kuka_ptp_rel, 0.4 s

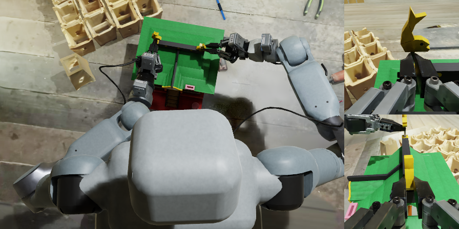R joints -49 43 1 85 30 2 -60, 448 -107 331, 20 91 -37, 98 -22 0, 10. L joints 66 -55 18 -112 -29 4 -39, 477 59 337, 94 -22 -25, -23 -97 1, 4. Camera 13 18 1544, 17 -1 -99, -3 -100 0

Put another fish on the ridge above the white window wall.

R: GRIP(0.0)
L: PTP_REL {A1 0.03, A2 -0.14, A3 0.13, A4 0.61, A5 0.16, A6 -0.48, A7 0.17}
L: GRIP(0.0)
